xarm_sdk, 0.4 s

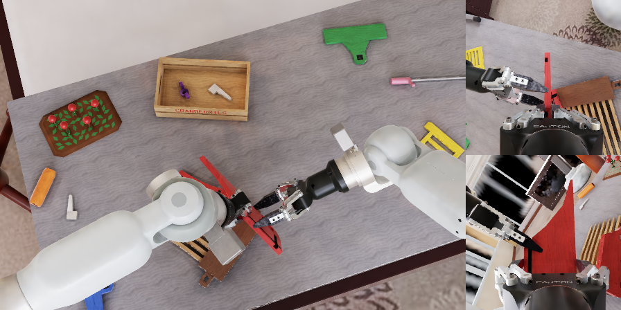R 430 -96 259, -15 95 -27, 56 -15 -81, 89. L 433 -80 285, 11 -38 -92, -36 85 -39, 10. Camera 164 15 1458, 32 -8 -95, -25 -97 0
right.set_servo_cartesian([429.7, -96.1, 259.1, -108.6, -30.9, 18.6])
right.set_gripper_position(752)
left.set_servo_cartesian([432.9, -80.0, 285.0, -157.0, -2.6, -158.2])
left.set_gripper_position(85)

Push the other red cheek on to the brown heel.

right.set_servo_cartesian([429.7, -96.0, 259.3, -108.6, -30.9, 18.6])
right.set_gripper_position(850)
left.set_servo_cartesian([433.8, -78.9, 285.1, -157.1, -2.6, -158.1])
left.set_gripper_position(0)
